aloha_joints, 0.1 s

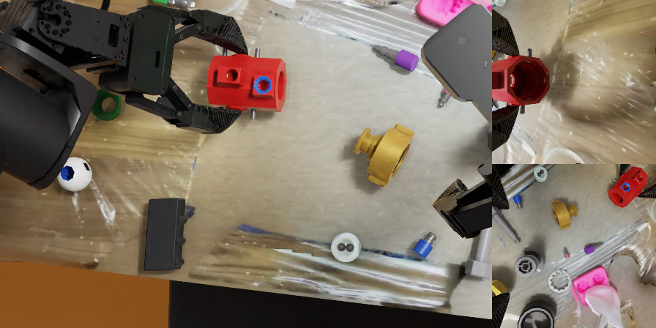R joints -14 -84 45 -141 -89 53 -31, 223 -246 161, 19 17 -97, 64 -77 -1, 95. L joints -4 21 -32 -97 147 -20 71, 308 16 37, -7 -57 -82, 100 -9 -3, 62. Camera 146 -210 901, 8 25 -96, 2 -97 -25
[-0.064, 0.364, -0.554, -1.702, 2.561, -0.357, 1.231, 0.66, -0.241, -1.459, 0.778, -2.469, -1.555, 0.924, -0.542, 1.00]

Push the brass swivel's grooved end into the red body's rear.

[-0.072, 0.367, -0.559, -1.691, 2.565, -0.343, 1.224, 0.22, -0.241, -1.459, 0.778, -2.469, -1.555, 0.924, -0.542, 1.00]
